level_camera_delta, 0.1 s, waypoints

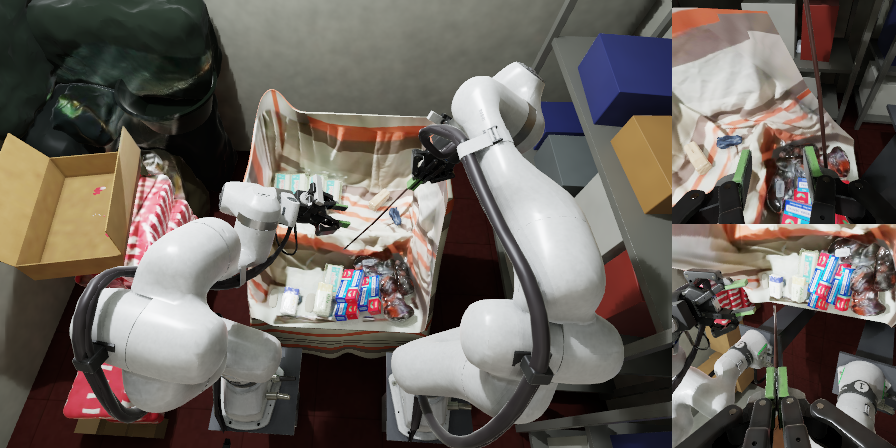R 191 775 572, -53 83 -16, 85 53 -7, 6. L 25 934 575, 89 45 12, 12 2 -99, 50. Camera 1240, 0 86 51, 100 0 0

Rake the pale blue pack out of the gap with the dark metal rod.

R544502492490493488495 L481487491499501497499
